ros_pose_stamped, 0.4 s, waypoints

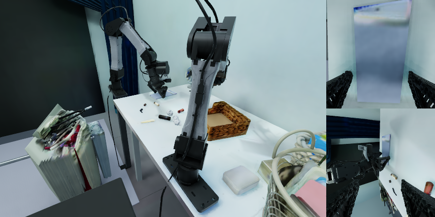R 280 -28 146, -9 90 -43, 1 -43 -90, 72. L 218 196 15, 29 5 -96, 10 -99 -2, 94. Camera -223 -653 437, 42 77 -48, 88 -48 0
right_pose: {position: {x: 0.2796, y: -0.0284, z: 0.1458}, orientation: {x: -0.846, y: -0.029, z: 0.033, w: 0.531}}
right_gripper: {position: 0.0715}
left_pose: {position: {x: 0.2181, y: 0.1963, z: 0.0150}, orientation: {x: -0.988, y: -0.048, z: -0.148, w: 0.017}}
left_gripper: {position: 0.0940}

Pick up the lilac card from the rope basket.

right_pose: {position: {x: 0.2797, y: -0.0284, z: 0.1459}, orientation: {x: -0.846, y: -0.029, z: 0.033, w: 0.532}}
right_gripper: {position: 0.0710}
left_pose: {position: {x: 0.2121, y: 0.1957, z: 0.0058}, orientation: {x: -0.991, y: -0.040, z: -0.127, w: 0.012}}
left_gripper: {position: 0.0848}
